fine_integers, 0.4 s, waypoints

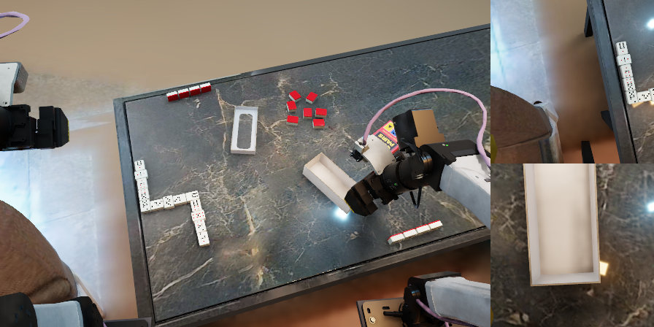R 249 -260 95, 34 21 -92, 56 -83 2, 94. L 270 358 308, 47 2 -88, 2 -100 -1, 94. Camera -124 33 792, 54 -4 -84, -8 -100 0
24894,-25996,9462,-28471,-8844,-5963,9440,26986,35760,30781,-30336,-315,-7585,9440

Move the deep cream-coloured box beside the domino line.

28477,-22473,3350,-28209,-9069,-5950,9440,26984,35760,30782,-30336,-314,-7586,9440
